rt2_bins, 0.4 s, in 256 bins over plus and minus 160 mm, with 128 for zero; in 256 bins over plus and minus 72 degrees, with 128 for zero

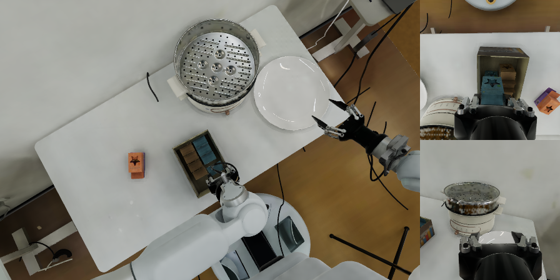R 399 -362 267, 88 15 -46, 23 -97 11, 71. L 409 20 200, 38 -3 -92, 5 100 -1, 46. Camera 406 39 1059, 11 -6 -99, -52 -86 -1

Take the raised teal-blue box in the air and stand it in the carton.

0 127 128 128 128 128 128 52 129 127 102 128 128 128 136
